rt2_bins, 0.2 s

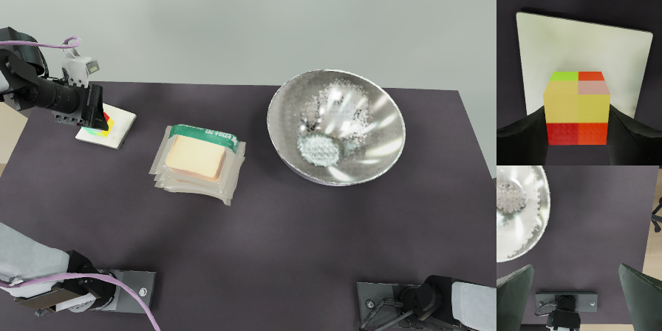R 281 -352 315, 48 1 -88, 1 -100 -1, 87. L 381 425 37, 40 -8 -91, -19 -98 1, 48. Camera 54 1 555, 39 4 -92, 4 -100 -3

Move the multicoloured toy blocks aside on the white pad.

0 128 128 128 128 128 128 0 128 128 140 128 128 128 137
